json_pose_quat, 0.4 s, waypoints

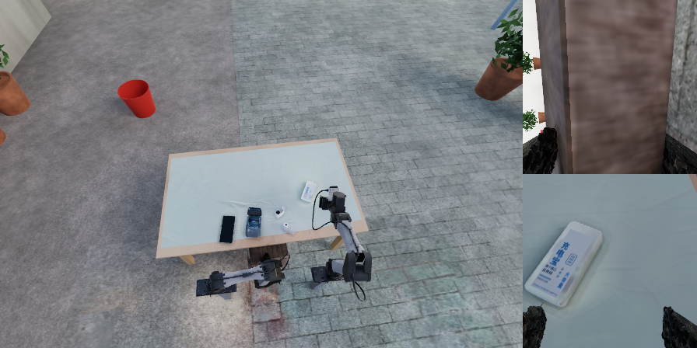R 374 -343 681, 78 -6 -62, -8 -100 0, 75. L 176 18 254, 90 -16 -41, -42 -2 -91, 61. Camera -199 92 1910, 53 -5 -85, -10 -99 0
{"right": {"position": [0.374, -0.343, 0.681], "rotation": [0.018, 0.899, -0.035, 0.435], "gripper": 0.075}, "left": {"position": [0.176, 0.018, 0.254], "rotation": [0.327, -0.570, 0.618, -0.431], "gripper": 0.061}}

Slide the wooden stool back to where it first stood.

{"right": {"rotation": [0.018, 0.900, -0.035, 0.435]}, "left": {"position": [0.003, 0.021, 0.254], "rotation": [0.343, -0.561, 0.620, -0.427], "gripper": 0.021}}
